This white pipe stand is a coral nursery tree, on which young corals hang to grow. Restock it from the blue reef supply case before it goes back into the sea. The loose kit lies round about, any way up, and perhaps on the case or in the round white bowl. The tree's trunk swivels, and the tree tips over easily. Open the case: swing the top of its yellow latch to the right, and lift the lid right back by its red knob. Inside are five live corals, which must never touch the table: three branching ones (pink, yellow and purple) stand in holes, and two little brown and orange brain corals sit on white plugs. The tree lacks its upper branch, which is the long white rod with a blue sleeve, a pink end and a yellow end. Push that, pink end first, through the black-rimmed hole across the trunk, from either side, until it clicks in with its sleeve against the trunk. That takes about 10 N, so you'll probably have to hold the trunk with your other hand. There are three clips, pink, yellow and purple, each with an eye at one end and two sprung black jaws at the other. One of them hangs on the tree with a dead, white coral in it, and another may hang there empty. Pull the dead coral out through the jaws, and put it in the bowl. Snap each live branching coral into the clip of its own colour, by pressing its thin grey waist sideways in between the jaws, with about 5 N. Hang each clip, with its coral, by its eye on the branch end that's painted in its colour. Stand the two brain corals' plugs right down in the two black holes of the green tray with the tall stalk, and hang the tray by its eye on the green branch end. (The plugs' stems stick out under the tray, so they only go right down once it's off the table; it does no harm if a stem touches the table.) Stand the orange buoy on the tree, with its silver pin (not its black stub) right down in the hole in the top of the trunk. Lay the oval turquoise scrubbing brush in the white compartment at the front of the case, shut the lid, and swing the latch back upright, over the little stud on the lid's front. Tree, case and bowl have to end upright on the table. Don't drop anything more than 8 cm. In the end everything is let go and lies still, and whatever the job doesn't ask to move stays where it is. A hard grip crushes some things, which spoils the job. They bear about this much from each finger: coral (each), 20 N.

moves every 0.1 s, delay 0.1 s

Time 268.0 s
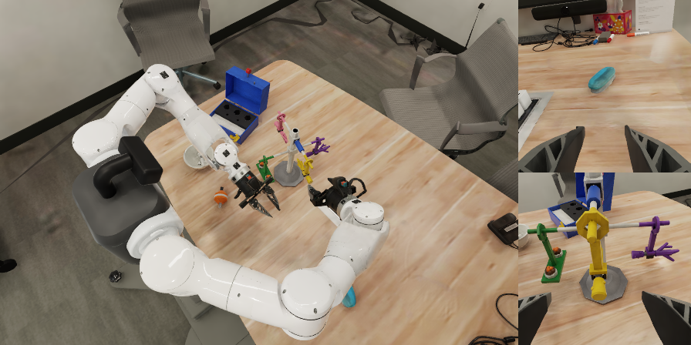C560 R551733373465552578593507537076e523671270 L515750353566538435427511433033e420681436

R500501497495500500500
hold
hold
hold
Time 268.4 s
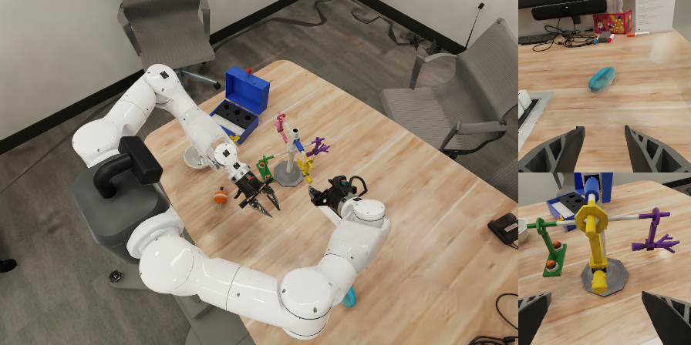C560 R551733372465556575593509536076e523669270 L515750353566538435427511433033e420681436

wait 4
R499508496496500499500e500499502
R499529483486500498500e501495505
R502552464473500495500e501490509
R509565440462501491500e501485512
